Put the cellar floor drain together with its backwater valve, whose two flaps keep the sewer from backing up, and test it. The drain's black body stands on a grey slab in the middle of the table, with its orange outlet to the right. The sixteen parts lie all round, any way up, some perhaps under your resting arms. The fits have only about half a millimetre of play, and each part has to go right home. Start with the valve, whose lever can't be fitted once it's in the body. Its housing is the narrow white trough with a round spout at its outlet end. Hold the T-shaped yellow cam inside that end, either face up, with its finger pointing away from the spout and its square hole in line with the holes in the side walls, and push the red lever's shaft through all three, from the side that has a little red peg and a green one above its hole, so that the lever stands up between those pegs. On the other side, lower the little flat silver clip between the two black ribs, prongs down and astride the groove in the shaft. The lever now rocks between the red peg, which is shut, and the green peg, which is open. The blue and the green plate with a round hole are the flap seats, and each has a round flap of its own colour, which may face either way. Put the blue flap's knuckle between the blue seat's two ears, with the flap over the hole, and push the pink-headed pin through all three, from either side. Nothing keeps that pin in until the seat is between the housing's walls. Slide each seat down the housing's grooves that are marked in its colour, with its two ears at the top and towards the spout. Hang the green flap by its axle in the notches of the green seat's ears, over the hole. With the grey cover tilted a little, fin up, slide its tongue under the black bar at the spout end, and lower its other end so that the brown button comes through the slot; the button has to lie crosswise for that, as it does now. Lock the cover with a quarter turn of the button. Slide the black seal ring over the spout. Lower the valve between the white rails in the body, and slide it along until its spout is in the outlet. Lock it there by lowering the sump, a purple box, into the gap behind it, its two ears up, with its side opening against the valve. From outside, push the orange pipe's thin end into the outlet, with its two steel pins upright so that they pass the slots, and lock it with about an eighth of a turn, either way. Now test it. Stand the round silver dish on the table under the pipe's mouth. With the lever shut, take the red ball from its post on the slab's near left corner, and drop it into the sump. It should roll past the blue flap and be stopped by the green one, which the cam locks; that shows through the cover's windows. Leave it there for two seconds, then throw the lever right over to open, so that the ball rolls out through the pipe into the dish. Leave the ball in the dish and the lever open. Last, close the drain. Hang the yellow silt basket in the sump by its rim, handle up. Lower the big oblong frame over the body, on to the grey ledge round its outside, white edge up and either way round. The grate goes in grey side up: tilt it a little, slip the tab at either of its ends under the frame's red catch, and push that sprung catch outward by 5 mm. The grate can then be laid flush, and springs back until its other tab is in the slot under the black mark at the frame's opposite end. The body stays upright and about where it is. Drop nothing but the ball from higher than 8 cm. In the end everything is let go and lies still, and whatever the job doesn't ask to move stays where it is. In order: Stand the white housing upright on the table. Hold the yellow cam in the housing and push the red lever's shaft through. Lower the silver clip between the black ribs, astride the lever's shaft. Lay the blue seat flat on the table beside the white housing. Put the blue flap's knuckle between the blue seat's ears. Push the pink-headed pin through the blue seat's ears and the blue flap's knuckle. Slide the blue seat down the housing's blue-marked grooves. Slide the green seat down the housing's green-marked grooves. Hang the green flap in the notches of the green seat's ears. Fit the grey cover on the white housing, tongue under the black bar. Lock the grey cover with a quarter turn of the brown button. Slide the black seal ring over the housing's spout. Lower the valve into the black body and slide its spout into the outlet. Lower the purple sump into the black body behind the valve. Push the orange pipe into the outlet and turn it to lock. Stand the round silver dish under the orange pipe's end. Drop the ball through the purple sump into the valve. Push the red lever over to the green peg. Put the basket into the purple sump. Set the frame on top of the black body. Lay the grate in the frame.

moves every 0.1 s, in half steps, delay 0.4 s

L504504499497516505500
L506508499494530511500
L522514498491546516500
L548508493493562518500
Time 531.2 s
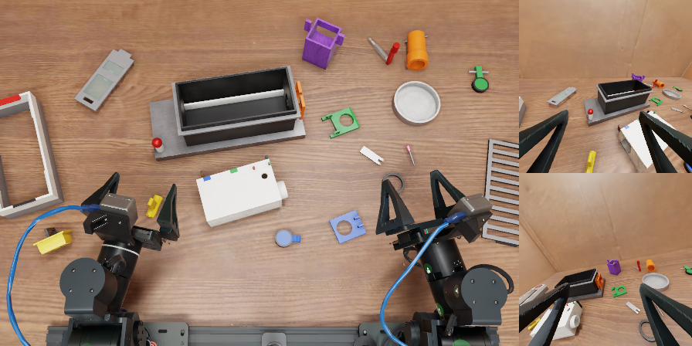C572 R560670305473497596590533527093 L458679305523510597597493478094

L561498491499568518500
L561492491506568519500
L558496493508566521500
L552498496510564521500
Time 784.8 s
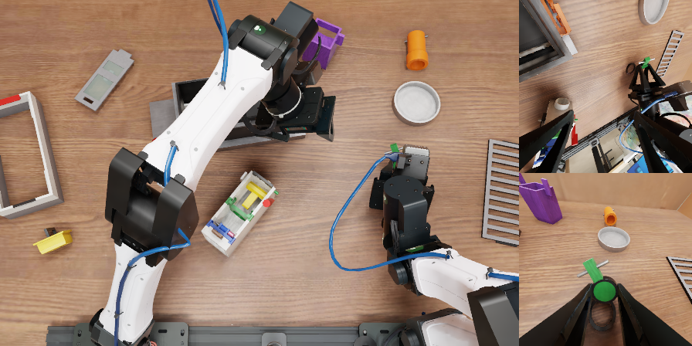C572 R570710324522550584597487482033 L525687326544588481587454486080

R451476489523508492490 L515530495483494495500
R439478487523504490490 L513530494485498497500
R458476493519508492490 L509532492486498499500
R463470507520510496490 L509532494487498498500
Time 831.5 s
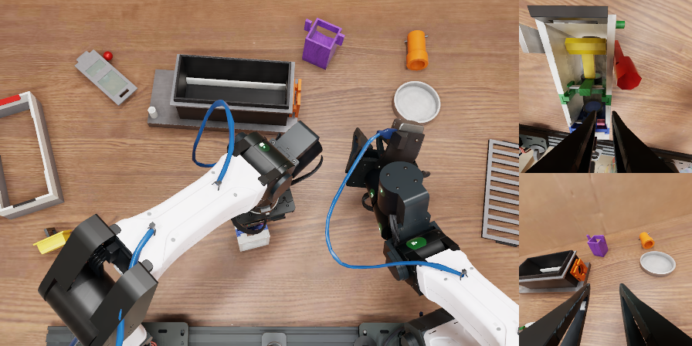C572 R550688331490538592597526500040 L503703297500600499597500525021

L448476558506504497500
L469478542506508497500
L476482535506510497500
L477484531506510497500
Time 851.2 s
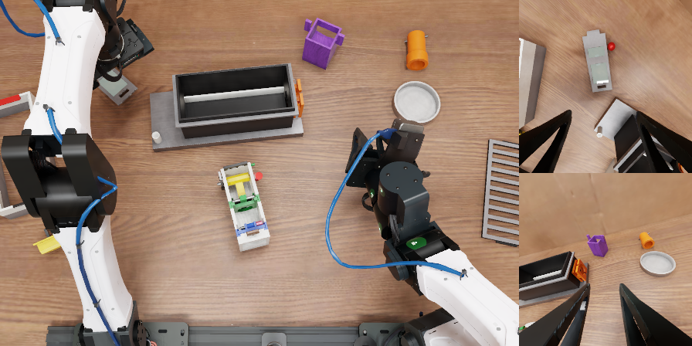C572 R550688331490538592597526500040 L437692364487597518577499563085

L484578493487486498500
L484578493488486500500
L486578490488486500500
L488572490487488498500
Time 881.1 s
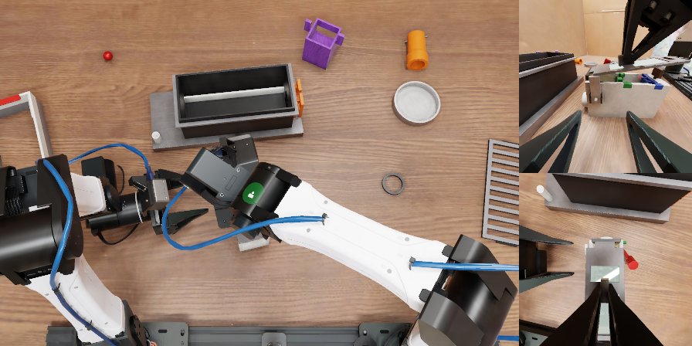C572 R496695304492594532597500524010 L478709307597509523523497403060

R497486482
R495486485
R495486485
R495486485
R496484489
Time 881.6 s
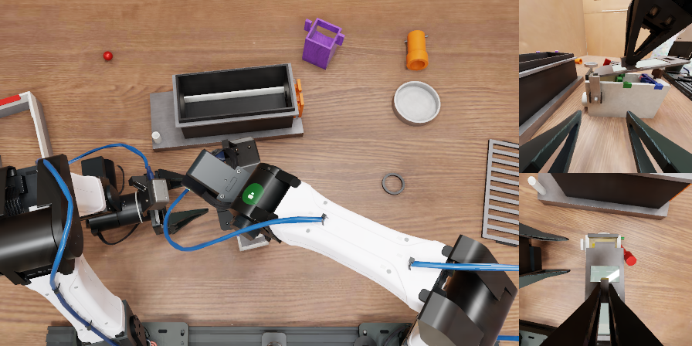C572 R497696302494595530597498524010 L478709307597509523523497403060

R497482492
R498482498
R500490500
R500498500
hold
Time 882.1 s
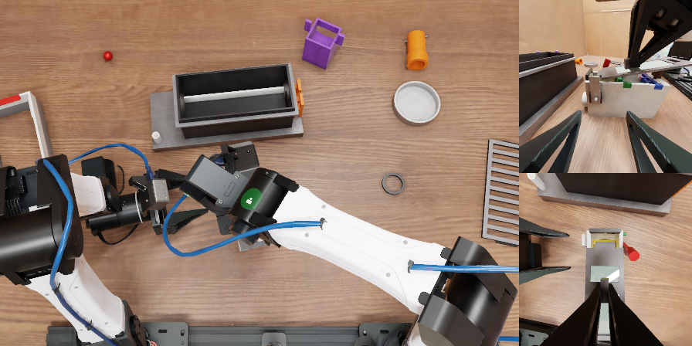C572 R497696301494595530597499524010 L478709307597509523523497403060

hold
hold
R499504504
R499508506500502500491
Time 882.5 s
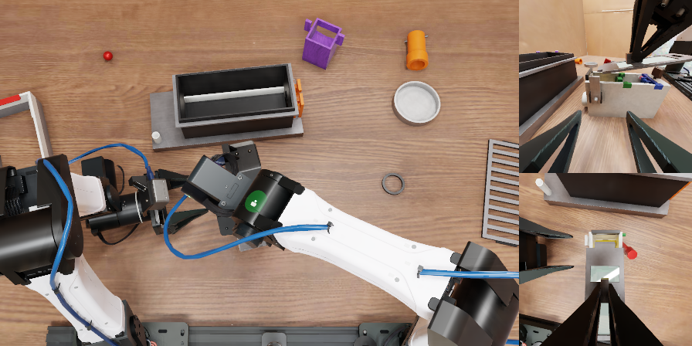C572 R497694300492595531597500524010 L478709307597509523523497403060

R500510510
R498512513
R499516516
R499518516
R501518514
R503518514
R502518512
R502520512
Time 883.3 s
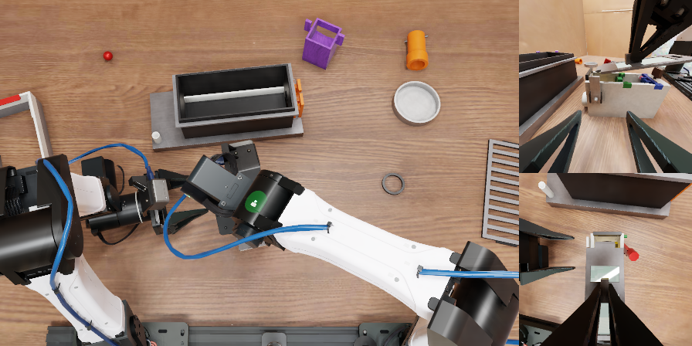C572 R496694301491594532597501524010 L478709307597509523523497403060

R502518512
R502518512
R502516510
R501512508
R503510504
R502510502
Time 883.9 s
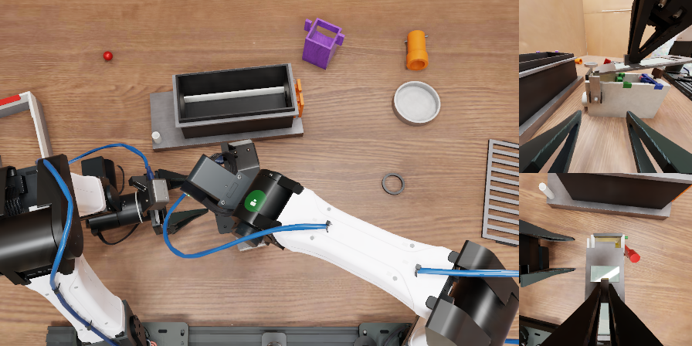C572 R496695301491594532597502524010 L478709307597509523523497403060

R502510500
R502510500
R503508495
R504508491
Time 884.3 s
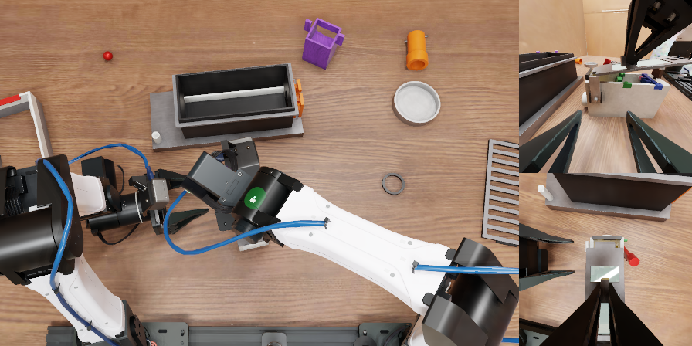C572 R496695303491594532597502523010 L478709307597509523523497403060

R504506487
R505506483
R506506487
R506508491
R505510495495500497491
R506512497495502497491
R504512497
R506512497
R506512497
R506512497
R506512497
R506512497
R506512497
R506512497
R505508495
R507502495
R509498494495500497491
R507492495
R507492495
R501490496
R495484497
R496482499
R496482499
R496482499
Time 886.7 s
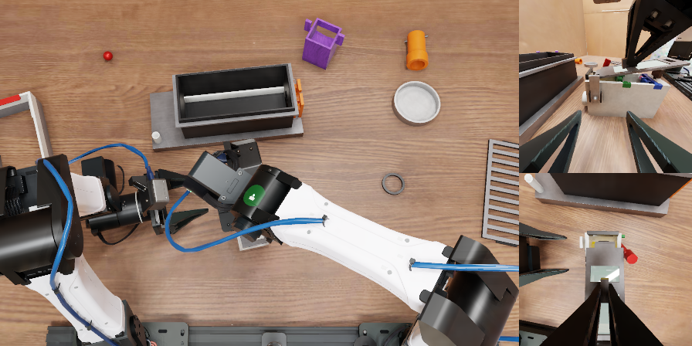C572 R498697302494595530597499523010 L478709307597509523523497403060

R496482501
R494482501
R494482501
R494484501
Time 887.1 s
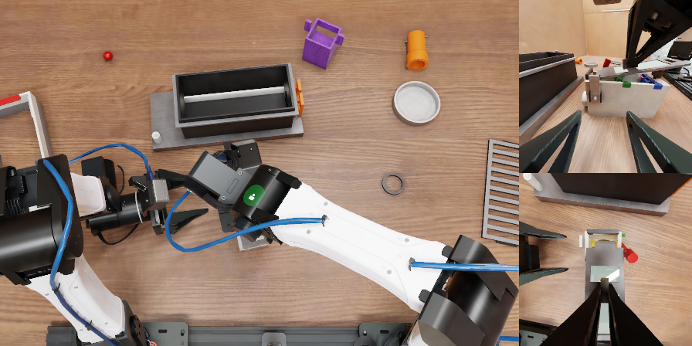C572 R498697302494596529597499523010 L478709307597509523523497403060

R496488501
R498490500
R498496500
hold
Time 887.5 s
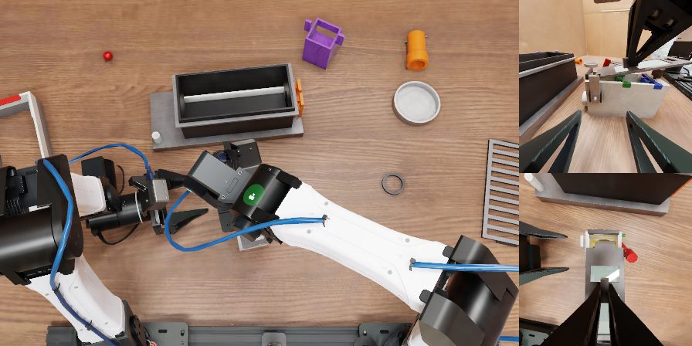C572 R498696302494596529597499523010 L478709307597509523523497403060

hold
hold
R498504500
R498506502502502500491
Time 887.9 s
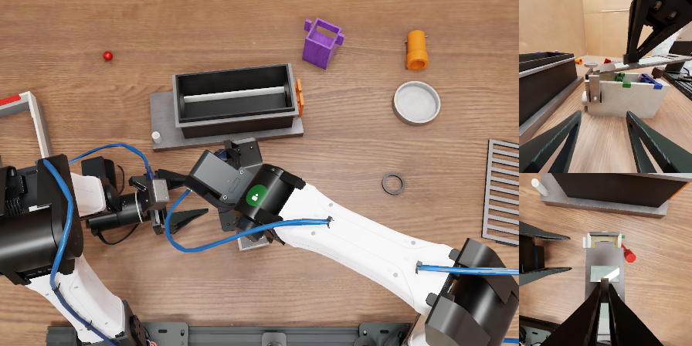C572 R498695302493595530597500523010 L478709307597509523523497403060

R499508504
R499512504502504500491
R501514506
R501518506
R505518503
R504520501
R506520501
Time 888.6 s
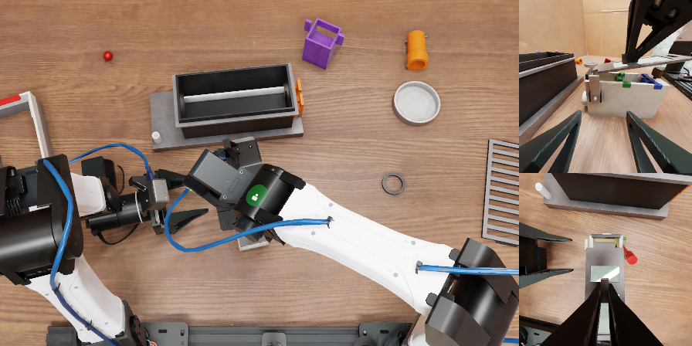C572 R497694302492595531597501523010 L478709307597509523523497403060

R506520501499504494491
R506520501497504494491
R506520501497504494491
R506520501
R506518501
R506514499
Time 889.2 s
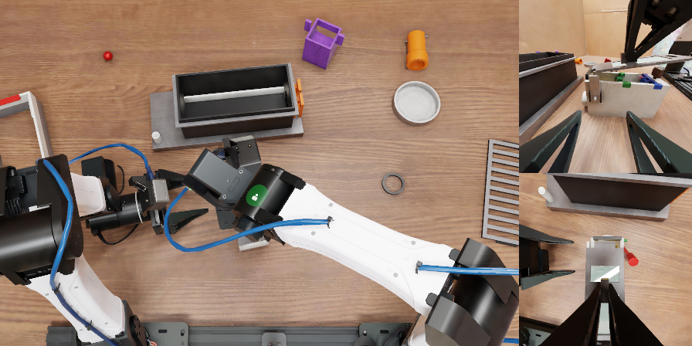C572 R496694303491594532597502523010 L478709307597509523523497403060

R506510499
R506510499
R504506499
R504502499
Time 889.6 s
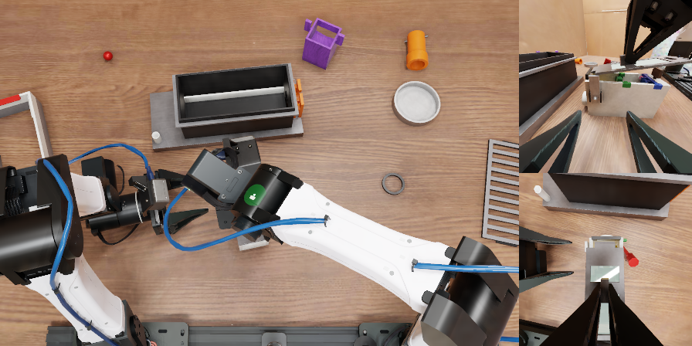C572 R496695303492595531598501522010 L478709307597509523523497403060

R504500499
hold
hold
hold
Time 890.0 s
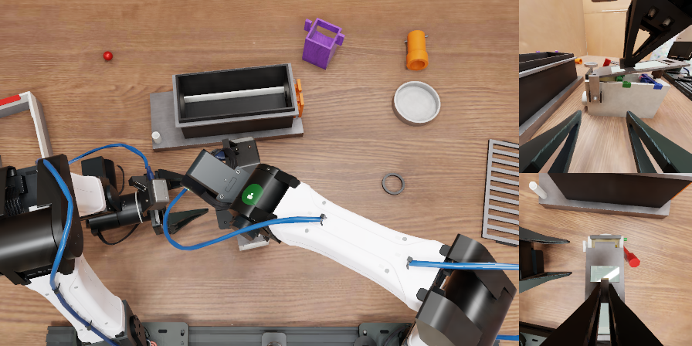C572 R497696303493595531598500521010 L478709307597509523523497403060

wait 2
R500502502
R499504506
R498504511
R496506513
R493506516
R491502518
R489498516
R488498514
R488498512
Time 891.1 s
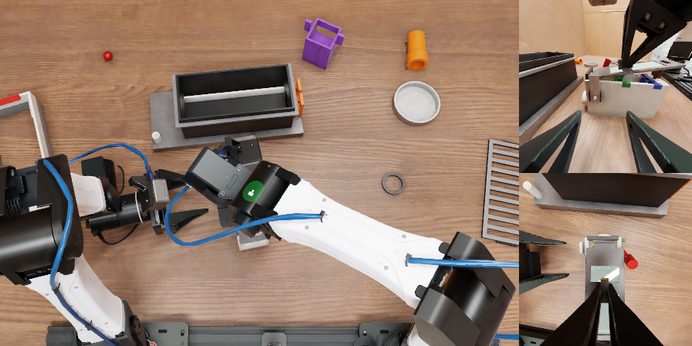C572 R498697304494595530598500520010 L478709307597509523523497403060

R488498512
R488498512
R488498512
R490498510
R491498508
R495498505
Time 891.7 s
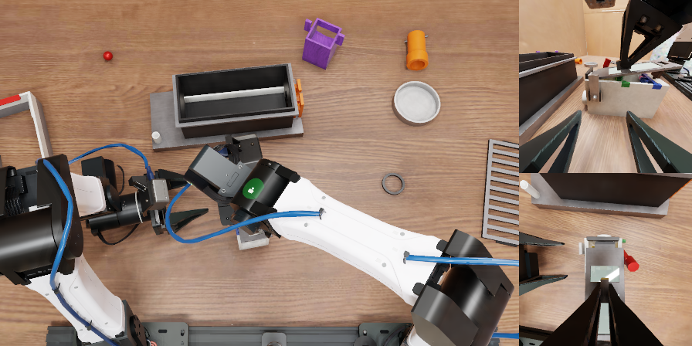C572 R498698304494595530598500520010 L478709307597509523523497403060

R496498503
R496498501
R498498500
R498496500
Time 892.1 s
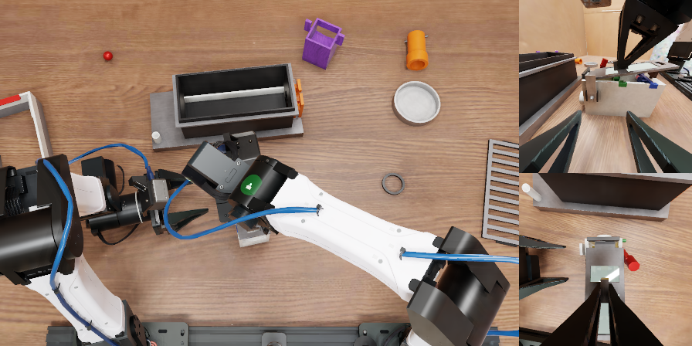C572 R497698306494595530598500521010 L478709307597509523523497403060

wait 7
R498494498500498502491
R497492496500496500491
R499492496
R499494496
R503498493
R503498493
R503498493
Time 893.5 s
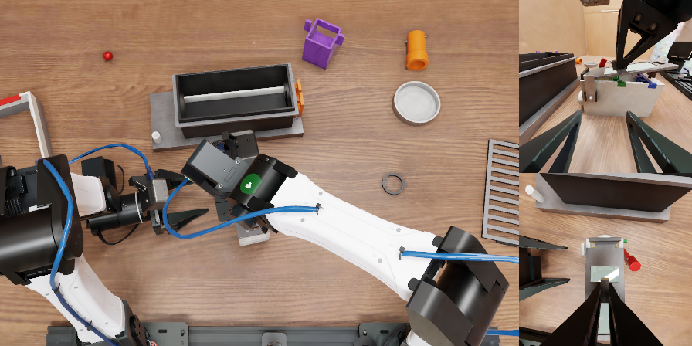C572 R496697306493595530598500522010 L478709307597509523523497403060

R503498495
R503498495
R501498496
R501498496
R499498496
hold
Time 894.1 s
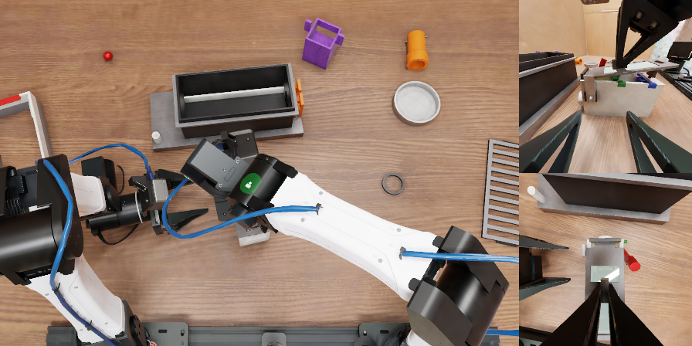C572 R496697306493595530597500522010 L478709307597509523523497403060

hold
R500496500
R501496504
R499494506
R497494507
R496496511
R494498513
R495500515
R497504519
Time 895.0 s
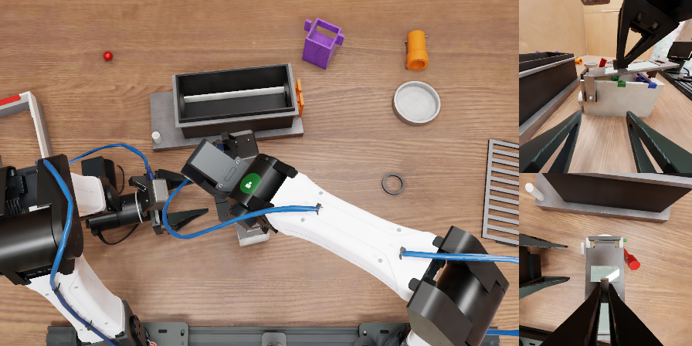C572 R496697306494595530597499523010 L478709307597509523523497403059

R497504519
R497504517
R497504517
R497506517
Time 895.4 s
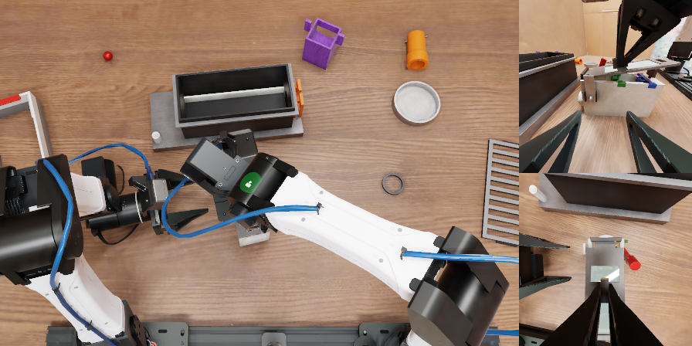C572 R496697306493595530597500523010 L478709307597509523523497403059

R499506516
R501506514
R500506510
R501504508
